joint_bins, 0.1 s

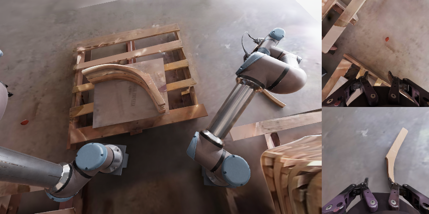R joints 59 -25 53 -127 -84 150, 825 -617 132, 17 1 -99, 0 -100 -1, 66. L joints 141 -71 86 -108 -91 -266, 292 881 425, 5 3 -100, 66 75 6, 67. Camera -15 -36 1079, 38 8 -92, 10 -99 -5

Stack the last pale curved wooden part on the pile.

126 135 116 132 128 127 193 128 128 128 128 128 128 193
